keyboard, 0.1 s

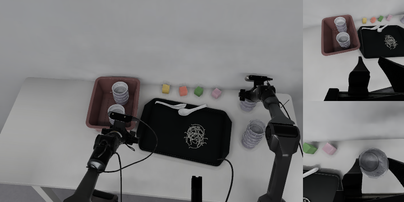R 474 1159 852, 5 86 51, 99 0 -10, 76. L -105 1031 587, 20 75 63, 95 0 -31, 50. Camera 1237, 0 81 58, 100 0 0

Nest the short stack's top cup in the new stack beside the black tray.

R> r9 x11
